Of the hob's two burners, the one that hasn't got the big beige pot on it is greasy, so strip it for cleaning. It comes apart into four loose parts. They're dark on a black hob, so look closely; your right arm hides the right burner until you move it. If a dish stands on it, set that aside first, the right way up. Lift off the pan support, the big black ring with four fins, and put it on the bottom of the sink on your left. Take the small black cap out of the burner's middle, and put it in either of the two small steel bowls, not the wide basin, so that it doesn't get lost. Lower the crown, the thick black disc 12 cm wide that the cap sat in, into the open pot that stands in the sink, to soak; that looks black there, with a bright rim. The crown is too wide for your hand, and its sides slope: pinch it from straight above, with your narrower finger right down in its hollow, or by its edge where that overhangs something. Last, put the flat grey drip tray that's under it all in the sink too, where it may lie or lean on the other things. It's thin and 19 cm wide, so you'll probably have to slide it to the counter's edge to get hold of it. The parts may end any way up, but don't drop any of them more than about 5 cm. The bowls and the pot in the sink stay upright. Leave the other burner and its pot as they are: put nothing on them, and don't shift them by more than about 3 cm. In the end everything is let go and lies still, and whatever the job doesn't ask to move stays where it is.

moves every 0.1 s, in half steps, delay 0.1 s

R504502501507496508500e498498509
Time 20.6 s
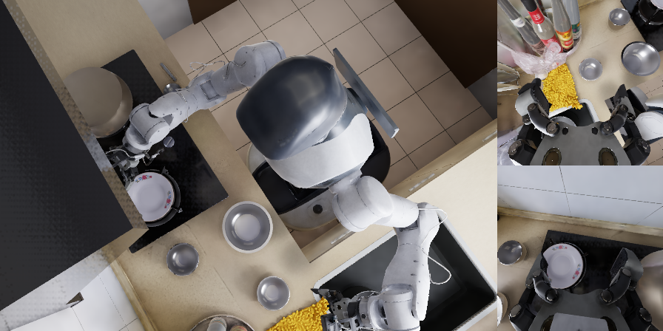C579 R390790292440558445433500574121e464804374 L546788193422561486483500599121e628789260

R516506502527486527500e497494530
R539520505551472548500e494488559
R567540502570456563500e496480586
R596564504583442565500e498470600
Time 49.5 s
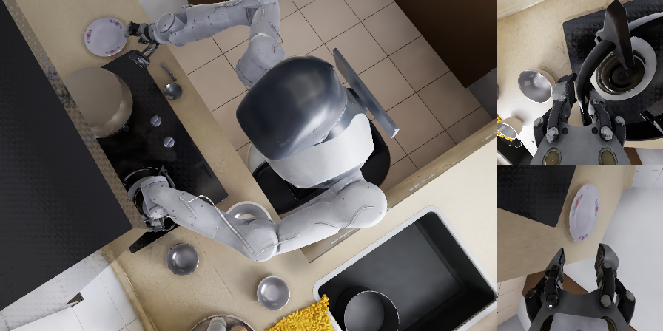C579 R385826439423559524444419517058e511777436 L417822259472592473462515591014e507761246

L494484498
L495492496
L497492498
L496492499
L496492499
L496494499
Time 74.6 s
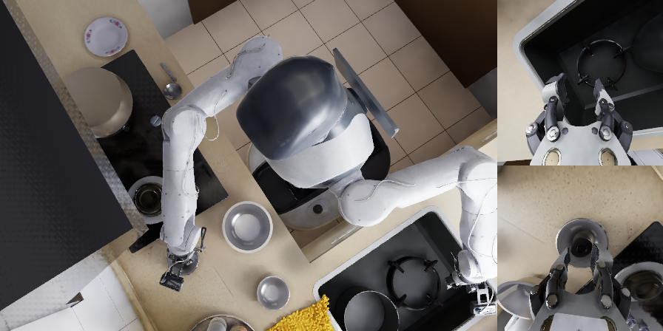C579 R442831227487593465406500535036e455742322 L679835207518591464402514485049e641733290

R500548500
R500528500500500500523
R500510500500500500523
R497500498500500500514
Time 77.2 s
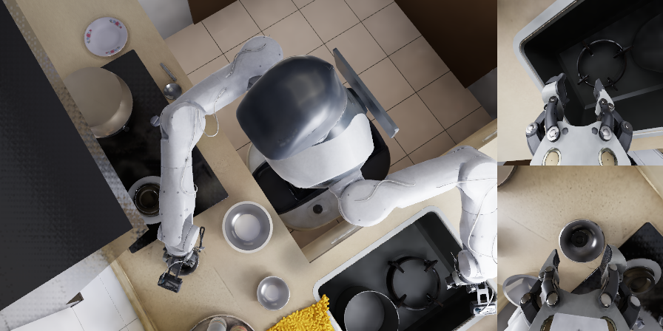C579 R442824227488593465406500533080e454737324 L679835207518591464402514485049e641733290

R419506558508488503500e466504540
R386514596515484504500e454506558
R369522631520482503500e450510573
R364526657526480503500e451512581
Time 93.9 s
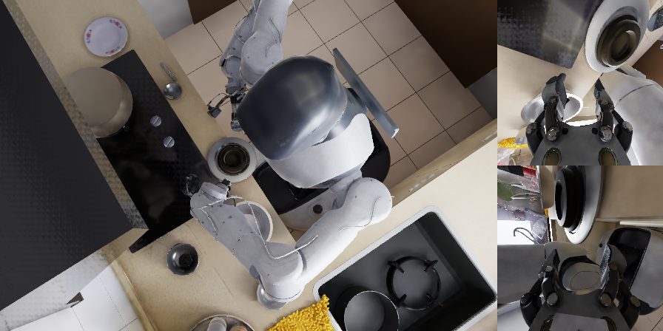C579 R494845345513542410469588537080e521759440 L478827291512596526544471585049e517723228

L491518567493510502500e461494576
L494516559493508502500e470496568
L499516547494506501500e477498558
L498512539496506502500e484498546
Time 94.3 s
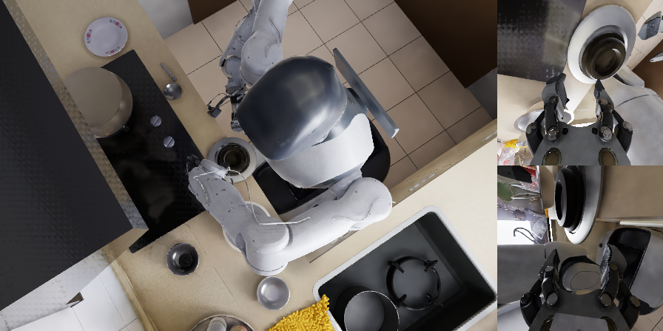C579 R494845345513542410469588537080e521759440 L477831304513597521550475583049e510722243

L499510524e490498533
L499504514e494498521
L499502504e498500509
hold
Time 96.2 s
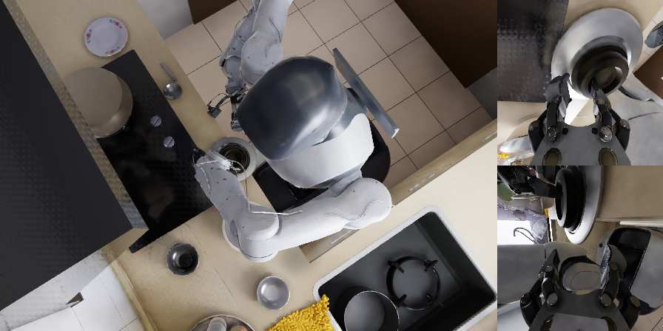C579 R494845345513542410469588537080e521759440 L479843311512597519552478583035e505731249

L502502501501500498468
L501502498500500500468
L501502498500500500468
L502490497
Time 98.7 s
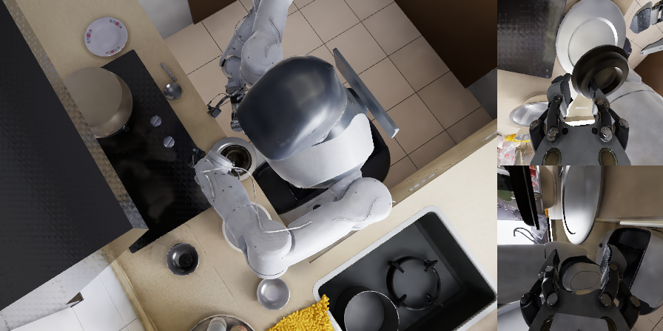C579 R493845345513542410469588537080e521759440 L482826307512597519552477582032e511722239

hold
L499498494e502500497
L500496484e507500485
L499494469e515502471
L502492456503498500490e523504455
L506492441506496499490e533504442
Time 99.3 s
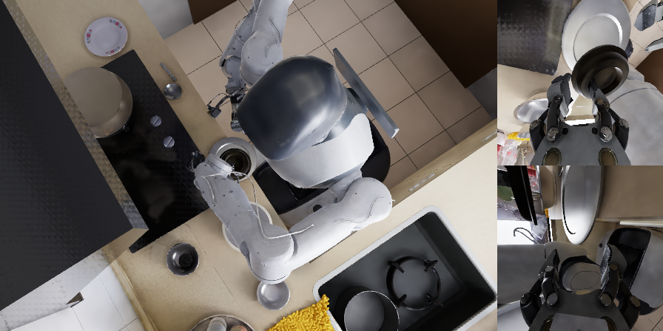C579 R493845345513542410469588537080e521759440 L481825302512598519552478583032e513722235

L511490427506496499490e543506432
L517492414503494500490e552510427
L523492409503494500490e563514423
L531492405503494500490e576516422
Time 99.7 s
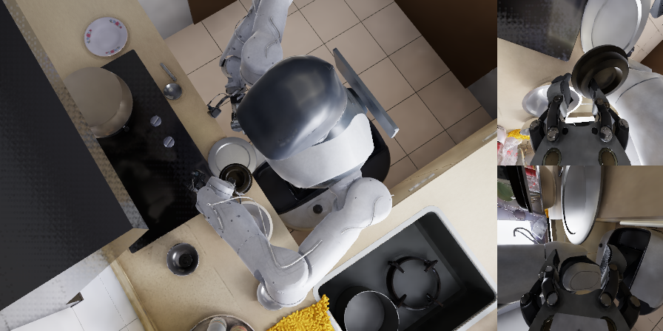C579 R493845345513542410469588537080e521759440 L483822286511597522549476584032e523723221

L538494400503494500490e589520422
L548498397503494500490e601522427
L558500398502492501490e610524434
L568502401502492501490e621526443
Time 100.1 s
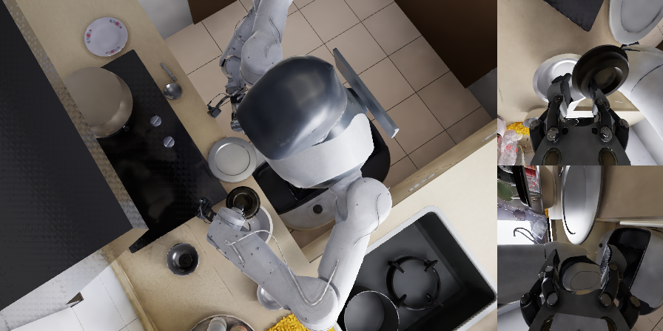C579 R493845345513542410469588537080e521759440 L491821265509597523546476585032e542727207

L574506406500492500490e625530454
L579508412499490502490e630530467
L583508420498490503490e632530481
L588510427496490499490e630528493
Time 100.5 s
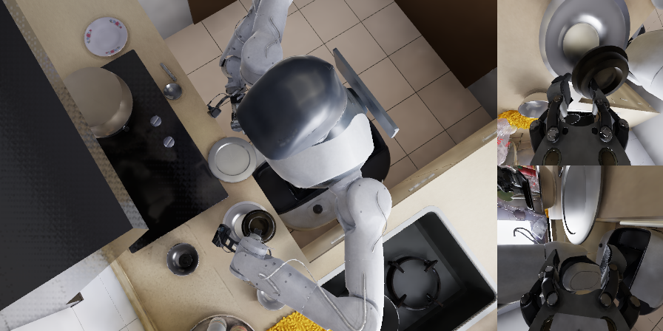C579 R493845345513542410469588537080e521759440 L506822245506597522541478588032e567733198

L589510435496490499490e623528505
L587510444494490501490e619526517
L585510453493490499490e611524527
L581508465494490498490e598520531
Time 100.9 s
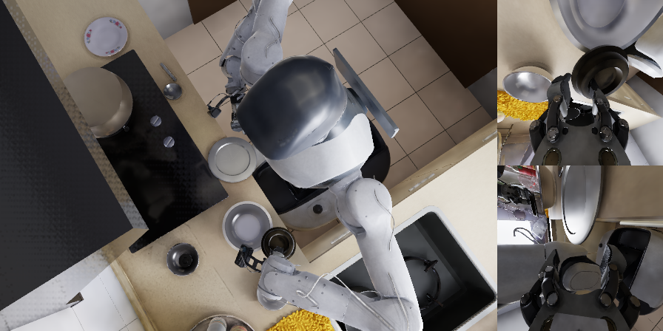C579 R493845345513542410469588537080e521759440 L524824231505598517535482592032e592738200

L573506471494490498490e587516535
L565506475494492498490e576514537
L558504482494494498490e564510535
L547504489496496499490e549508531
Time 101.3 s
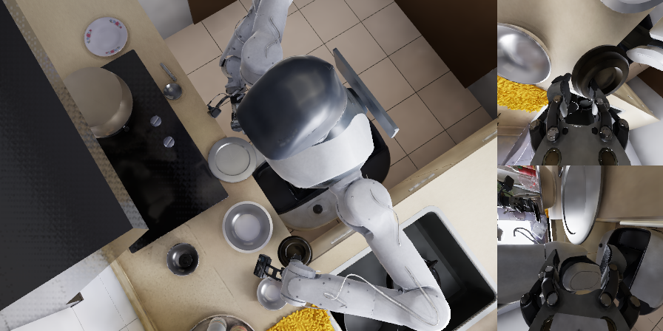C579 R493845345513542410469588537080e521759440 L538825224505599512529487595032e609742206

L533504493497496500490e535508523
L518502496e520504513
L509500502e505502504
L503500502
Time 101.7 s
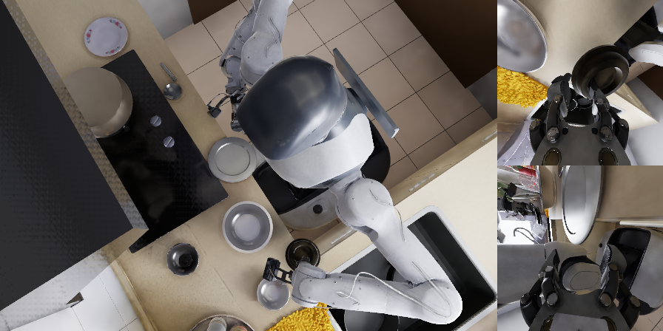C579 R493845345513542410469588537080e521759440 L544825222505599510526489596032e616743210

hold
hold
hold
L503504492500498500490e503500502
L508510463496486505490e520502516
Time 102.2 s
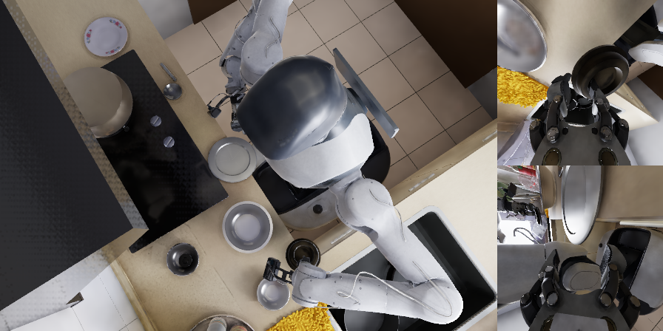C579 R493845345513542410469588537080e521759440 L544825222505599510526489596032e617743211

L523518422493470509490e544504537
L551524387490460513490e564502558
L588528366487452513490e575500577
L632526357483446509490e577496593
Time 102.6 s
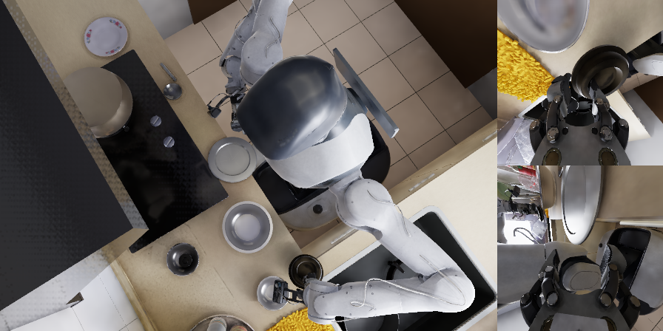C579 R493845345513542410469588537080e521759440 L551829205496600505506496600032e626743220

L674518362481444505490e571490604
L704510386479446501490e560484608
L716500416480450497490e548480604
L703492449484458495490e532480592
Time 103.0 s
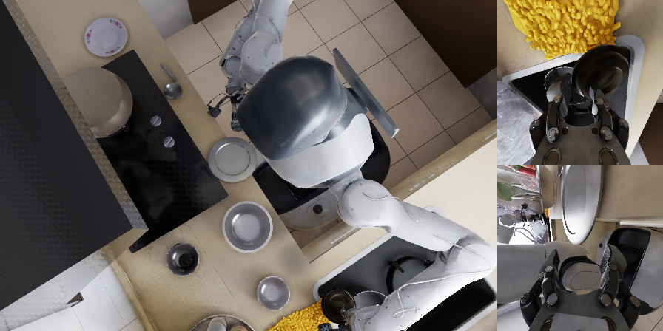C579 R493845345513542410469588537080e521759440 L586832179493599488470510595032e639741240

L662488472488468496490e521484570
L603490489494482495490e511490541
L541494497497492498490e505496517
L505496497
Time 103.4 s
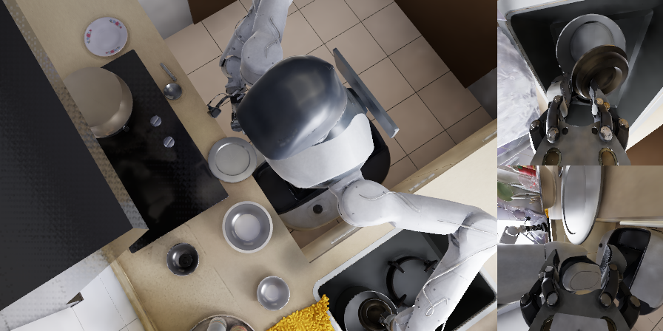C579 R493845345513542410469588537080e521759440 L614831174499598480453517587032e643738252

L498498496
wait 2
L504508495498496503490e500508500
L511536489497488510490e502530501
L523574487499476517490e502560501
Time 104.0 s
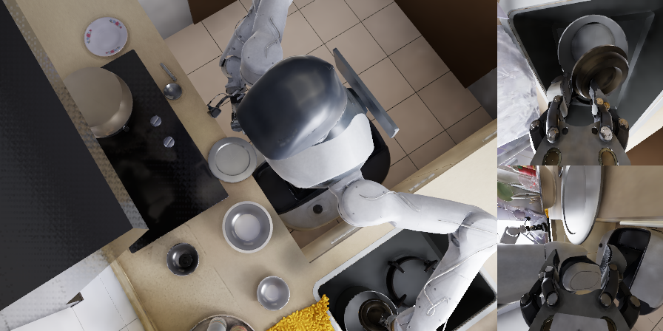C579 R493845345513542410469588537080e521759440 L614832173498598479451517585032e643740253

L525610487500466523490e496584499
L517636491500464526490e488598496
L506650499501466524490e480604490
L491650505502472520490e471600485
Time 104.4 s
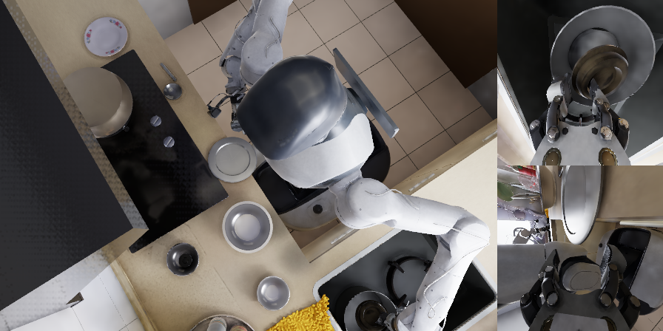C579 R493845345513542410469588537080e521759440 L619855171487596476431509571032e642756252

L478636508503478515490e466588481
L473606509503486510490e468566482
L479564507501494506490e479540488
L489526501e491518495
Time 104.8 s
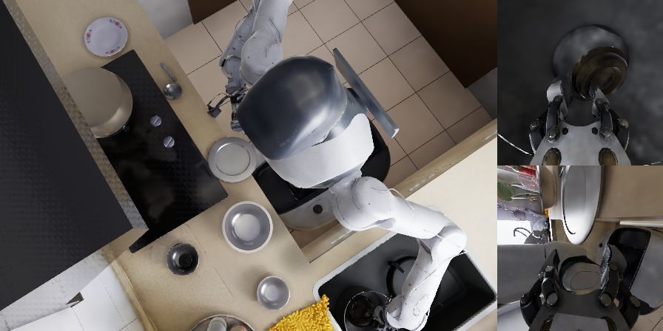C579 R493845345513542410469588537080e521759440 L616880172482595475421501561032e637771250

L496506499
hold
hold
hold
L497500500502500501519
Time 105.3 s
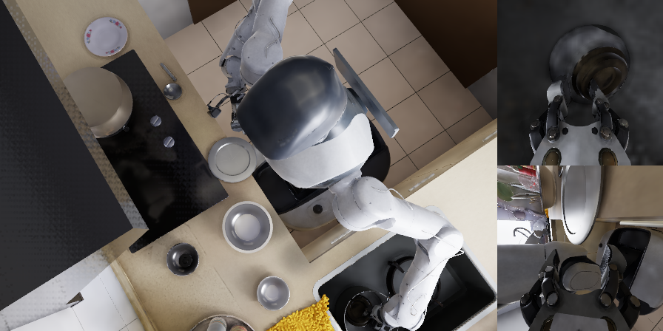C579 R493845345513542410469588537080e521759440 L616881172482595475420501561031e636773249

L497500500502500501519
L500500500500500500516
hold
hold
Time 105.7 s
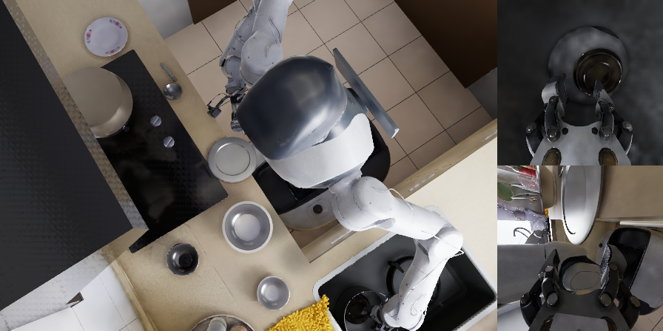C579 R493845345513542410469588537080e521759440 L615881172481595475421500561049e636773249

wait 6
L495492503500498503500e503496505
L482466514505496509500e512484514
L463430524508494519500e523466529
L446394534510494526500e529450541
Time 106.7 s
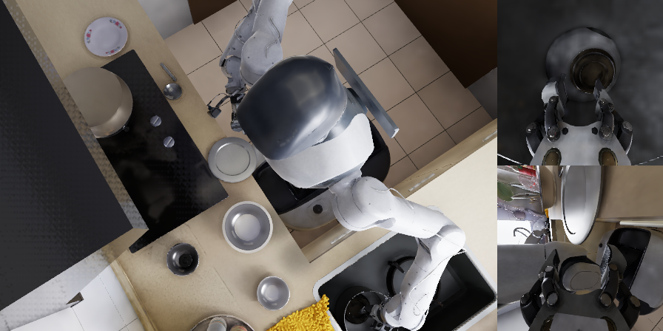C579 R493845345513542410469588537080e521759440 L612877174477595478419494558049e637770251

L437366547513500525500e531436548
L431350555513506525500e530426546
L429348564513512523500e524422544
L436364569512518514500e516426538
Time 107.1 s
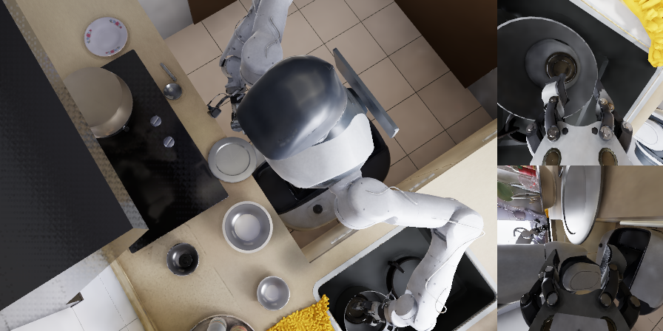C579 R493845345513542410469588537080e521759440 L598849185459590487422472557049e643758260

L449394562508518509500e509438527
L469436542506514505500e505460517
L491476518502506501500e502484507
L498494503
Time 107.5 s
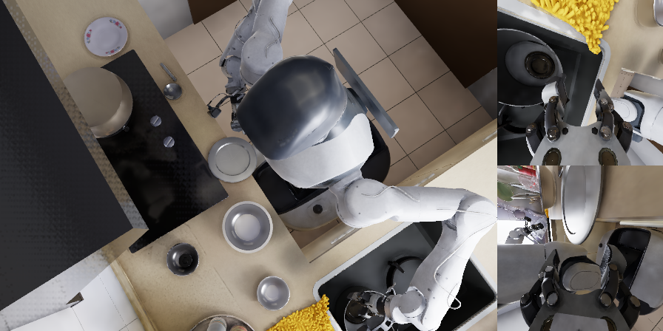C579 R493845345513542410469588537080e521759440 L589831195452588497430464562049e645747265

hold
hold
hold
L491504508503500502500e500504497
L465514528511502511500e500518497
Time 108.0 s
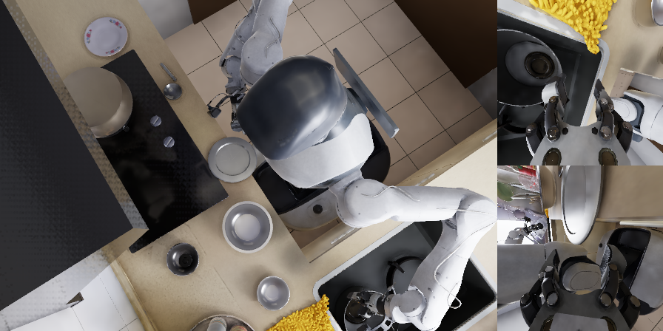C579 R493845345513542410469588537080e521759440 L589831195452588497431464562049e645748265

L427524557521504522500e495538496
L390528584529508531500e492556494
L360522606536510538500e486570492
L340506623541514545500e481580488
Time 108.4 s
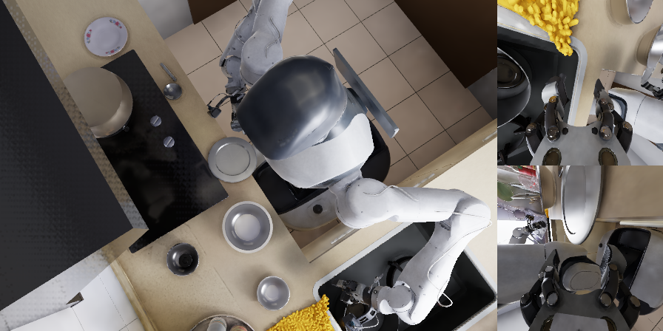C579 R493845345513542410469588537080e521759440 L572835209438577513440443557049e644756264

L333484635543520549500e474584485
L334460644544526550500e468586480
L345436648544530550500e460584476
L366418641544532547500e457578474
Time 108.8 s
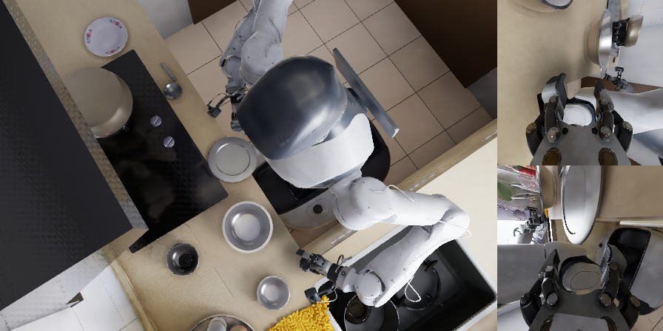C579 R493845345513542410469588537080e521759440 L540830237421544543473412539049e639772262

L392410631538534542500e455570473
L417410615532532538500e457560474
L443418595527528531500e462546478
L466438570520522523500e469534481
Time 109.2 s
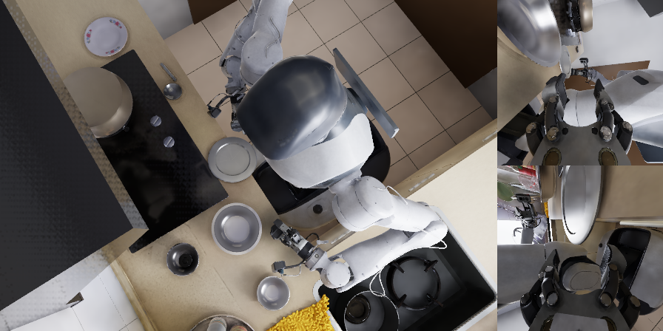C579 R493845345513542410469588537080e521759440 L520813262426506567506402516049e631784257

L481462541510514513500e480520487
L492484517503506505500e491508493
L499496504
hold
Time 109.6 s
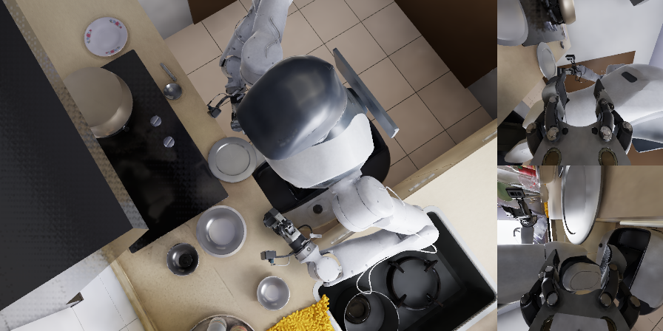C579 R493845345513542410469588537080e521759440 L516806269432496573515402508049e627788255

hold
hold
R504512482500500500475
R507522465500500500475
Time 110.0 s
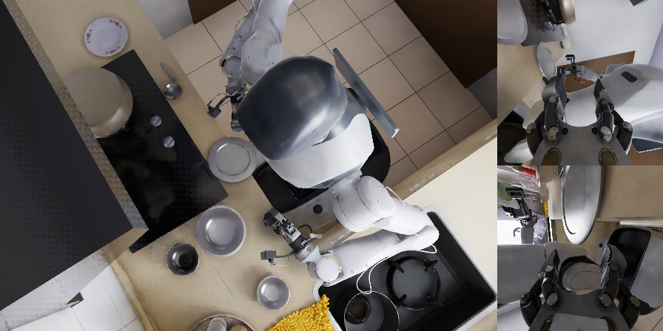C579 R494846344513543410469587537075e521760440 L516806269432495573516402508049e627788255

R506514454499500502485
R503504454
R501498453
R500496454
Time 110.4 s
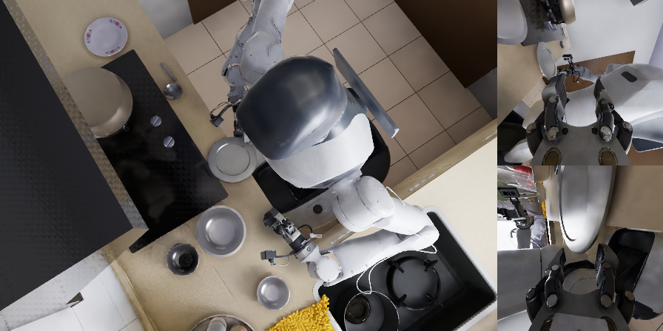C579 R496849337513543411469587538056e520765439 L516806269432495573516402508049e627788255

R499490472497500500480
R497486488497500500480
R497486498499502502470
R500488500500500500480
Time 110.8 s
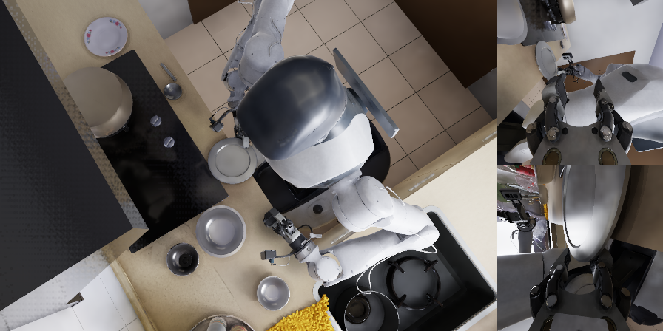C579 R495847332512542410468588537034e520768438 L516806269432495573516402508049e627788255

R504490501501500498471
R503490502501500498479
R502498504503500500486
R501504506503500500487
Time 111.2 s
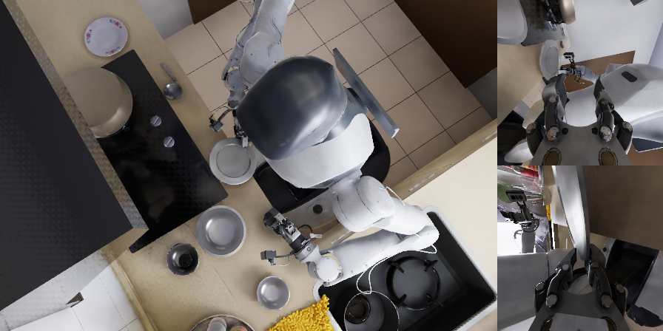C579 R496844331512541410469588536014e520766438 L516806269432495573516402508049e627788255

R501486506497502495487
R501468506489502489490
R502462504486502489490
R503462505486502489493
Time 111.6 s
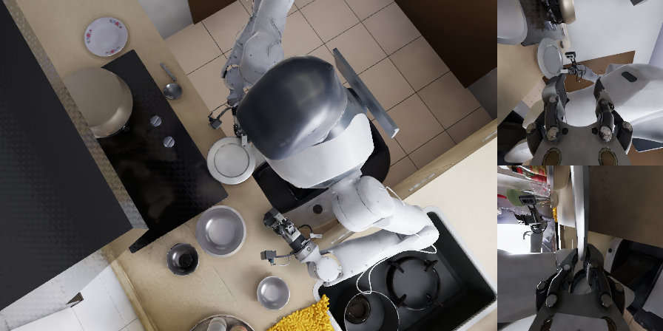C579 R495839331513535407473591530008e520765439 L516806269432495573516402508049e627788255

R505456494486500486494
R504450482483496486495
R503440451482486491495
R500436429481480495495
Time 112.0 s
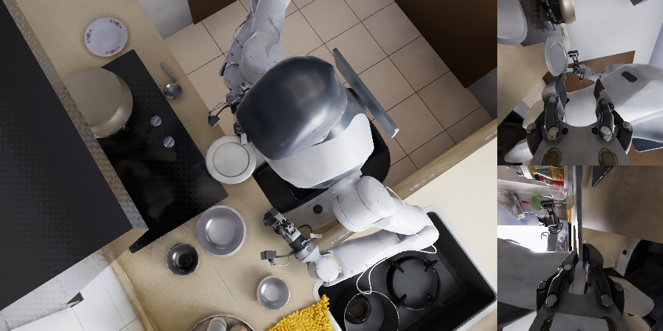C579 R496830328516523404483596520006e516764439 L516806269432495573516402508049e627788255

R496426411480476500495
R496432408482474501495
R497430406480472502495
R496430408480472502495
